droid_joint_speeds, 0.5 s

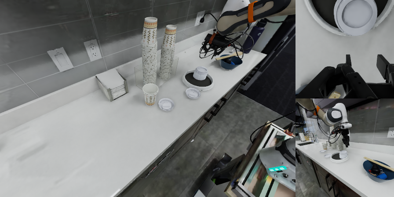R joints -14 16 -8 -106 -1 132 55, 611 -247 159, 11 -10 -99, 96 26 8, 45. Camera 271 601 579, 52 -43 -74, -63 -77 0

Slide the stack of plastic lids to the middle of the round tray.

[-0.03, 0.11, 0.00, 0.07, 0.05, -0.06, 0.02, 0.48]
